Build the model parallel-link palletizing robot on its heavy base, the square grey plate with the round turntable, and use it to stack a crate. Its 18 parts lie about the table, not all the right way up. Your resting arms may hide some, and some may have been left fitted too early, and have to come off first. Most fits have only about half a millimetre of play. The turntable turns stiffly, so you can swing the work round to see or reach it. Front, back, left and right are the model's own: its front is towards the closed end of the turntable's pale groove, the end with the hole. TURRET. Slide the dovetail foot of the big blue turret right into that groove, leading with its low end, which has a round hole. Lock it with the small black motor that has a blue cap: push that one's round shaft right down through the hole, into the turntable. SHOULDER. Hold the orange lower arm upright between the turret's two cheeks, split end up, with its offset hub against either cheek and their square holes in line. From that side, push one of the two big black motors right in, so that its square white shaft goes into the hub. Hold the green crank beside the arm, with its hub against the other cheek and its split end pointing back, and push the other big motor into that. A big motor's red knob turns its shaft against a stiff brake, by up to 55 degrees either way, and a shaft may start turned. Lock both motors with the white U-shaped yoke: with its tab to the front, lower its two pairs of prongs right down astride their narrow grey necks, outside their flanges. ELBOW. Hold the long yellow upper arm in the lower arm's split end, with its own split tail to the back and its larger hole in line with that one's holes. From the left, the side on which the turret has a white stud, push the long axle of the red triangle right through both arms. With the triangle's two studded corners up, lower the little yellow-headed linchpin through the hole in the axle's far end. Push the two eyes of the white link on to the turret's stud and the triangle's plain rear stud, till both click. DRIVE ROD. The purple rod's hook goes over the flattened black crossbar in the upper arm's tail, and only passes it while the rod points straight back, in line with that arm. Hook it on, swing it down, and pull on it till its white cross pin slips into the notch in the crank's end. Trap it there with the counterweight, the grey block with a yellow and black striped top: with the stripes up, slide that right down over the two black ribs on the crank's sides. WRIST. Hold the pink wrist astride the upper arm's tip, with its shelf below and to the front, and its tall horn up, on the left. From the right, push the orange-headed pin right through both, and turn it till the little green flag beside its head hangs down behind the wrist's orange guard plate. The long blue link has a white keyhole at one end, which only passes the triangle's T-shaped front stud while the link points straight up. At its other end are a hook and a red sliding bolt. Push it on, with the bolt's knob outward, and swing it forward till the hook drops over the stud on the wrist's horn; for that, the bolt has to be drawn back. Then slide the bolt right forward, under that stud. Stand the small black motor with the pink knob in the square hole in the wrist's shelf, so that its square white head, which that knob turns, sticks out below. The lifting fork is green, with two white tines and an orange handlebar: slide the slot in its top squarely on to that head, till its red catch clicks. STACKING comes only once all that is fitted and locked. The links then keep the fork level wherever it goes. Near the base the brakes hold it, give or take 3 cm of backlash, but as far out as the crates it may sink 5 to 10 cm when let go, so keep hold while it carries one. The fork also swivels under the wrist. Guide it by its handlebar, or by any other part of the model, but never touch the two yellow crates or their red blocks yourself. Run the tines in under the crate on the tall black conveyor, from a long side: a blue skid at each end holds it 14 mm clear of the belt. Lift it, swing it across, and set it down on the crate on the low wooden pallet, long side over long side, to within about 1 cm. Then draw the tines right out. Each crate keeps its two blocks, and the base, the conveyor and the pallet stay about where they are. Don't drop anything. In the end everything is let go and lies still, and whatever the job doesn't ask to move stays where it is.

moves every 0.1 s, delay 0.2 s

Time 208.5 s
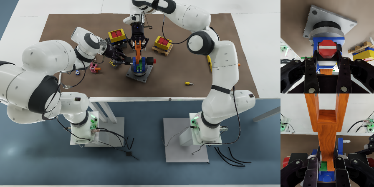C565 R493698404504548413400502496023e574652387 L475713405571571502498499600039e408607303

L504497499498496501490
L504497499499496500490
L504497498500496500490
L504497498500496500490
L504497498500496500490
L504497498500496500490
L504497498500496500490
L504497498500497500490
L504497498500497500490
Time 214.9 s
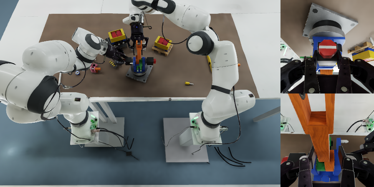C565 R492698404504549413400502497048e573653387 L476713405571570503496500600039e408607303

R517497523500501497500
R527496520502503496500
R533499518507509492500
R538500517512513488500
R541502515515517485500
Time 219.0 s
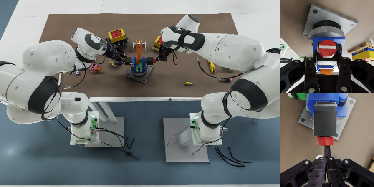C565 R523715406458591497497501600000e593606307 L476713405571570503496500600039e408607303

R505500498
R505499499
R505498500
R504498500
R503499501
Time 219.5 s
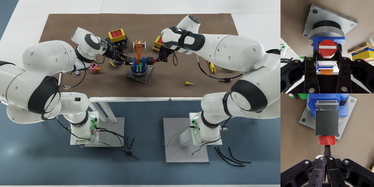C565 R523715405458591497498502600000e593607307 L476713405571570503496500600039e408607303

R502500501
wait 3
R499500501
R497500501
R496500501 L501500500
R494500501
R493500501 L502500500
R491499501 L504500500
R490499501 L505500500
R488499501 L506500500
R487499501 L507500500
R486499501 L508500500
R486499502 L508500500
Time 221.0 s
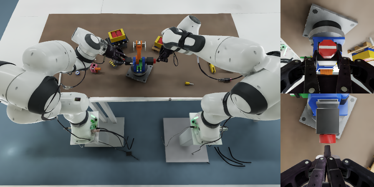C565 R524715405458591498498501600000e593607305 L476713405571570503496500600039e408607303

R485499502 L509500500
R485499502 L510500500
R484499502 L511500500
R482499502 L512500500
R481499502 L513500500
R481499502 L513500500
R481499502 L513500500
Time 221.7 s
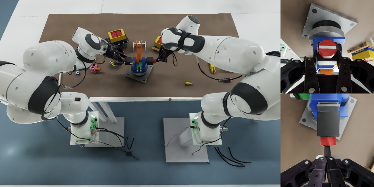C565 R523714405458591499499501600000e592607305 L476713405571571503497499600039e408607303

R481499501 L513500500
R481499501 L513500500
R481499501 L513500500
R481499501 L513500500
R481499501 L513500500
R481499501 L513500500
R480499501 L514500500
R479498501 L515500500
R478497501 L516500500
R476497501 L517500500
R475496501 L518500500
R474495501 L519500500
R473495501 L520500500
R472495501 L521500500
R471496501 L522500500
R471497500 L523500499
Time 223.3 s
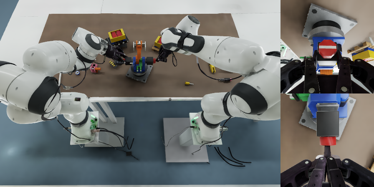C565 R522714405459591499500501600000e592607305 L476713405570571503497499600039e408607302

R470497500 L524500499
R469497500 L525500499
R469497500 L525500499
R469497500 L525500499
R469497500 L525500499
R469497500 L525500499
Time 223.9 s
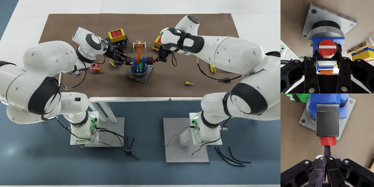C565 R522714405459591499500500600000e592607305 L476713405570571504496498600039e408607302

R469497500 L525500499
R469497500 L525500499
R469497500 L525500499
R469497500 L525500499
R474497500 L521500499
R479498500 L516500499
R484499500500499501500 L512500500499500499490
R490499500 L508500500
R495500500 L505500500
R500500500500500500500 L502500500500500500490
hold
R504500500 L502500500500500500525
R507501500 L502500500500500500525
R507501499 L502500500500500500525
R508500498 L502500500500500500520
R508500498 L502500499500500500508
R510499497 L502501499
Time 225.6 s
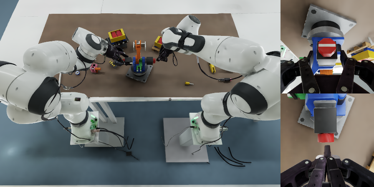C565 R524714406459591500501501600000e593607305 L476713406570571504496498600060e408607302

R511499497 L502501499
R508498496
R505498496
R502498495
R501499495
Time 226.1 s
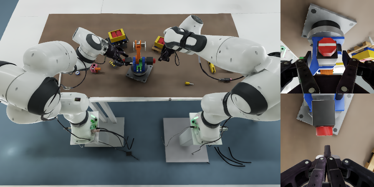C565 R527714407459591500502501600000e593607304 L476713405570571504497498600064e408607302

R501499496
R501499496
R501499498
hold
hold
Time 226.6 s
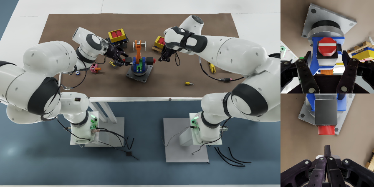C565 R527714406459591500500501600000e593607303 L476713405570571504497497600064e408607302

hold
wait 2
R512492501 L497497500
R524482501499501498500 L493493500
R524482502 L493493500
R531479503500503496500 L490490500
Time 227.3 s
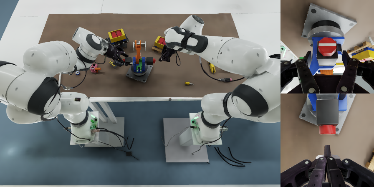C565 R528713405459591499500501600000e594607302 L476713405570571504497498600064e408607302

R537480504500505494500 L487487499
R544481505499507492500 L485485498
R538485504498507493500 L486486496
R539485505498507493500 L483482497501503502500
R541485506498508492500 L481478498501504503500
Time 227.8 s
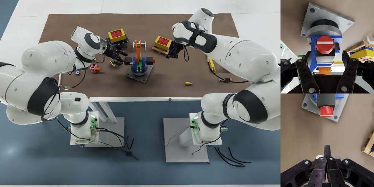C565 R540706406462593499502502600000e595609296 L475711406571571505495498600064e408608301

R545483507498508491500 L479474500502504503500
R537485507498507493500 L481475501501503502500
R537483508499508493500 L487471508503506504500
R539482509499508492500 L493467513505509506500
R544480509498509491500 L497461519506512508500
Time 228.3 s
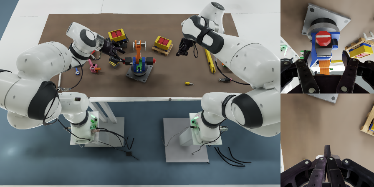C565 R554701406469595499508504600000e594611291 L471705407570572505498495600064e407609297

R536482509498507493500 L497467518505510507500
R537481509499508493500 L498468520504511507500
R540481509499508492500 L499470522504512508500
R545480509499509491500 L500469526504513509500
R537482509499507493500 L500476524502511507500
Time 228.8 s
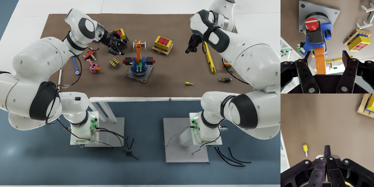C565 R568696407477597499516505599000e593612289 L473693412565576504510486598064e408609297

R538482509499507493500 L502479529502512507474
R540481509499508492500 L503482532502513508474
R545480510499509491500 L504480537502514509474
R537482509499508492500 L503484533501512507489
R538482509499508493500 L504487538501513507500
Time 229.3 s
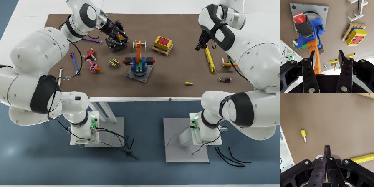C565 R583690408485599499523504597000e591612288 L475682419559581503524479595043e408607303

R540481509499508492500 L504491542502514508500
R545479510499508491500 L505491546502516508500
R536483510499507493500 L503494539501513506500
R531485510499507494500 L503498544501514506500
R529487510499506494500 L503502548502516507500
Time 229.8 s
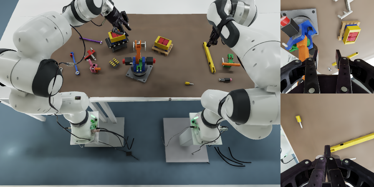C565 R597684409493600500530502595000e590612289 L481675430552585500539476589038e408605316

R530488510499506494500 L504503552503518508500
R523491510499505495500 L507503556503519508500
R515494510499504497500 L507504559502520508500
R509497509499503497500 L507504559502520508500
R506498509499503498500 L508506560502520507500
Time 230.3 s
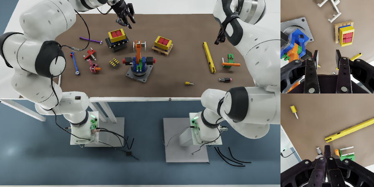C565 R606680410497600500535500594000e589612290 L486674443544590497554476580038e408607335

R505498509499502498500 L509508561502520507500
R505498509499502498500 L509510560501519507500
R504499509 L507519557501520507500
R503500508 L504529555501520507500
R501502507 L500535551501519507500
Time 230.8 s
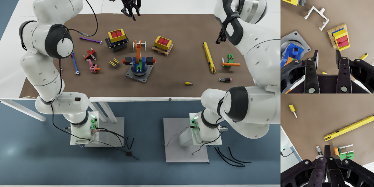C565 R607679410499600501536500593000e589612290 L493674459535593493572478565038e409615359

R500502505 L495544541501518508500
R500501502 L490549532501518508500
L486551525502518508500
L483552519502519509500
R499499498 L480552516502519509500
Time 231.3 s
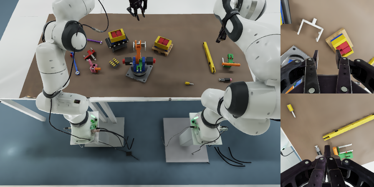C565 R608680413499600499537501593000e590610294 L498687470527596488586482547038e416629377

R499499497 L480552515502519509500
R499499497 L480553514501519509500
R499499497 L480555515501519509500
R500499497 L480555516501519508500
R500499498 L481553516501517508500
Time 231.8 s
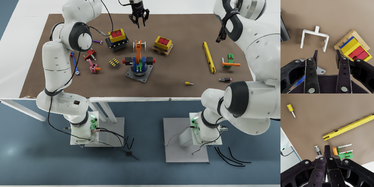C565 R608680413499600499537501593000e590610294 L498704470516597484596488527038e420636382

R500499498 L481547516501515507500
R500499498 L481540517501513506500
R500499498 L481533517501511506500
R500500498 L481525517501509505500
R500500498 L481521517502506504500
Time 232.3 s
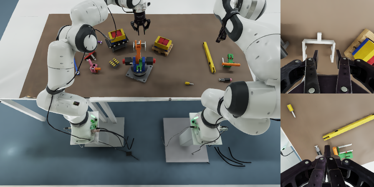C565 R608679413499600499537501593000e590610294 L498720469508598481599494509038e423642385

R500501498 L480519516502504504500
R500502499 L479518515502503504500
R500503499 L479519514501503504500
R500503499 L479520513501504504500
R500502500 L479521512501504504500
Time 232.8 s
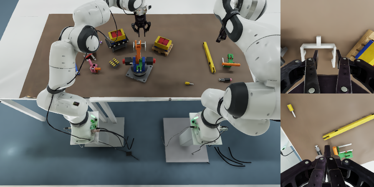C565 R608679412500600500537500593000e589611293 L499725470506598481600495505038e424645386

L479520512501503504500
L478517512502503504500
L478514512502503504500
L478512512502503504500
L477510512501503504500
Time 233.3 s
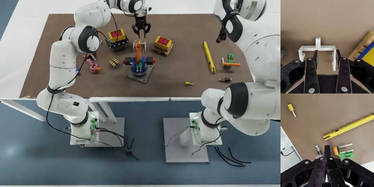C565 R608679412500600499537501593000e589611293 L499728470506598480600494504038e425646387

L477510512501503504500
L477510512501502504500
L481509510501502503500
L487506506
L494503503
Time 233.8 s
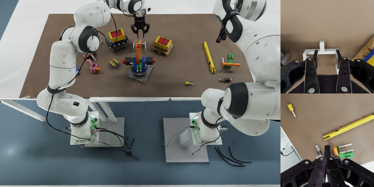C565 R608679412500600499537501593000e589611293 L496730472504598482600497502038e424646387

L498500501
hold
L501498499
L501498499
L501498499
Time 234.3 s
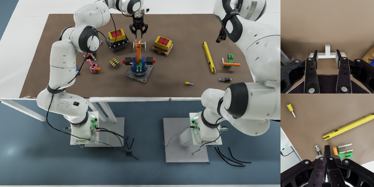C565 R608679412500600500537500593000e589611293 L493731473502598482600498501038e424647388

L501498499
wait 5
L499510497499499501500
L499517495498499501500
L499521495
L499524495
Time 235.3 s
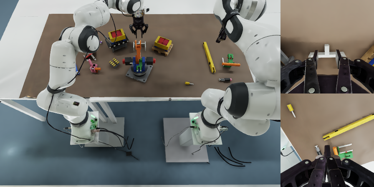C565 R608679412499600500537500593000e589611293 L493731473503598482600498501038e424647388

L500522496
L500520498
L500516499
L500514500
L500514500
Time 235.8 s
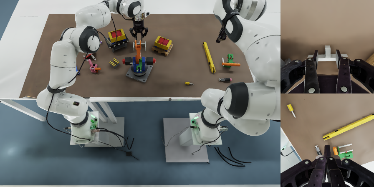C565 R608679412499600500537500593000e589611293 L493738471502598479600498501038e424648389

L500511501
L500512501
L499513501
L499511501
L499510502
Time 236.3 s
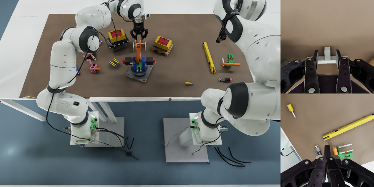C565 R608679412499600500537500593000e589611293 L494741470502598479600498500038e424648389

L499507502
L499506503
L499506503
L499506503
L499505502
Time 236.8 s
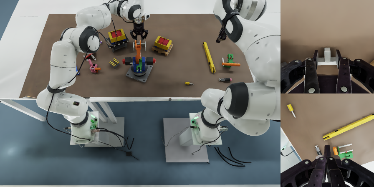C565 R608679412499600500537500593000e589611293 L493742470502598479600498500038e423648389

L500503500
hold
hold
L501498499
L501498499
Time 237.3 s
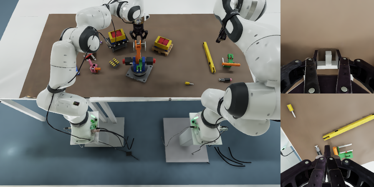C565 R608679412500600500537500593000e589611293 L493744470502598480600498502038e423648389

L501498499
L500498500
hold
L499498500
L500498500
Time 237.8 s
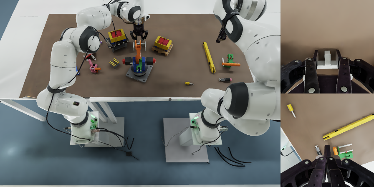C565 R608679412500600500537500593000e589611293 L493744470502598480600498502038e424648389

L500497500
L500497500
L500498500
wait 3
L500500499499500500462
L500500499499500500462
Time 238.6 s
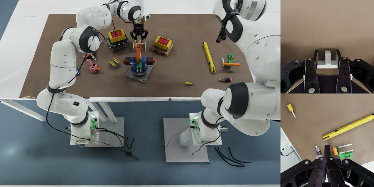C565 R608679412500600500537500593000e589611293 L493743471502598481600498502038e424648389

L500500499499500500463
L500500499499500500478
L500500499499500500488
L500500499499500500488
L501500499499500500488
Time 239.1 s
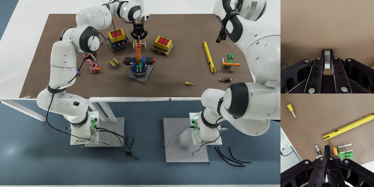C565 R608679412500600500537500593000e589611293 L493743470502598481600499502012e424648389

hold
hold
L502500501
L501501501
L501501501
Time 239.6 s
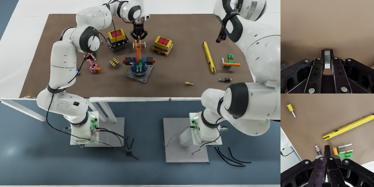C565 R608679412500600500537500593000e589611293 L493743470501598480600499502012e424648389

L501502501
L501502500
L501502500
L501502500
L501502501
L501502501
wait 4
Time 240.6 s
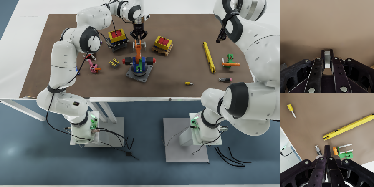C565 R608679412500600500537500593000e589611293 L493743470502598480600499502012e424648389

hold
L500492498500498500490
L499484496501495501490
L498483493502486502490
L495482489503479503490
L493484485504474504490
L489486482505473504490
L486488480505472505490
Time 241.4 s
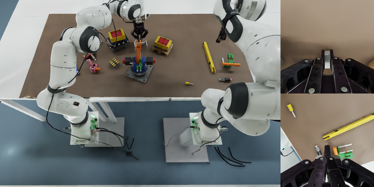C565 R608679412500600500537500593000e589611293 L495741470504598481599499515012e424647388

L484489479504471505490
L483489478504471504490
L483490478504471504490
L483491478504471503490
L483492477504470503490
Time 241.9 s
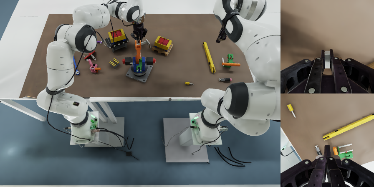C565 R608679412500600500537500593000e589611293 L495739467507599486588501548012e422639383

L483492477504470503490
L483492476504470503490
L483491476504471502490
L484491476504471501490
L483491476503471501490
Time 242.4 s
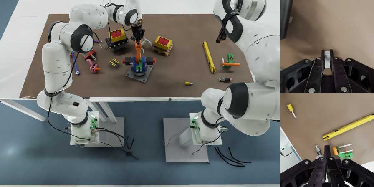C565 R608679412500600500537500593000e589611293 L493737463510599491565500576012e421631377

L482492476503470501490
L483492476503470500490
L483493476503470500490
L483493475503470500490
L483493475502471499490
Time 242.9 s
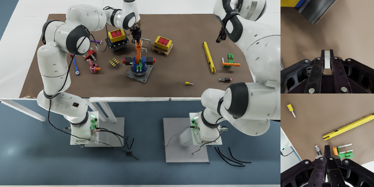C565 R608679412500600500537500593000e589611293 L492736459512599497533499594012e420625371

L483493475502471499490
L483493475502471498490
L483493475502470498490
L483493475502470498490
L483494474501470497490
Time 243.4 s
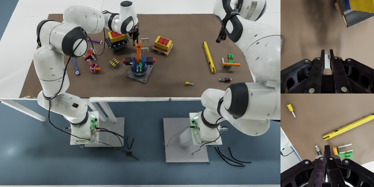C565 R608679412500600500537500593000e589611293 L490735455515599502498498600012e419620364

L483494474501471497490
L483495475501472497490
L483496475501473497490
L483501472501479497490
L482505470502486498490
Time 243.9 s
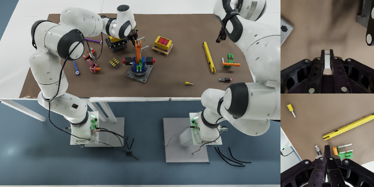C565 R608679412500600500537500593000e589611293 L488735450517598507463499593012e418616359

L483505473502492499490
L484507478502495500490
L487507483502496500490
L489507487502497500490
L490508488
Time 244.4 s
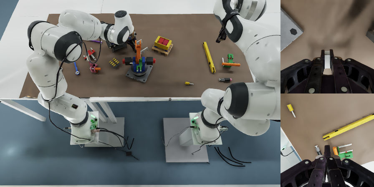C565 R608679412500600500537500593000e589611293 L486738445518598510451500587012e417615355

L491508489
L492509490
L493508491
L493508492
L494507492
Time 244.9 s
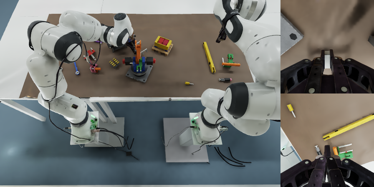C565 R608679412500600500537500593000e589611293 L485740444518598511450500587012e417614355

L494508493
L495508493
L495507493e505499494
L495506493e505498494
L495505493
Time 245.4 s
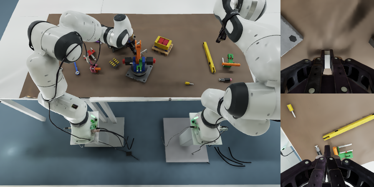C565 R608679412500600500537500593000e589611293 L485741444518598511450500586012e417615355

L496504493
L495504494
L494503494
L495502495
L497499496
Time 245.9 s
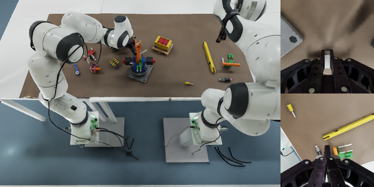C565 R608679412500600500537500593000e589611293 L485743443518598511448499586012e419615355

L497498496
L497498496
L497498496
L498498497
L499498498
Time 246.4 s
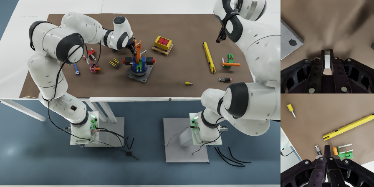C565 R608679412500600500537500593000e589611293 L484743443518598512449499586012e419615354

L500498499
L501498500
L501498501
L501498501
L501498501
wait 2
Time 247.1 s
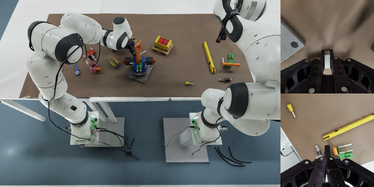C565 R608679412500600500537500593000e589611293 L483743442518598512449499586012e418614354

hold
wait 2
L501500501499500500526
L501500501499500500526
L501500502500500500526
L501500502500500500517
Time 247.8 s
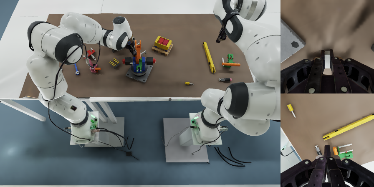C565 R608679412500600500537500593000e589611293 L483743442518598512449499586017e418614353

hold
hold
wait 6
L500502501502500497500
L500502501504500494500
L500502501506500491500
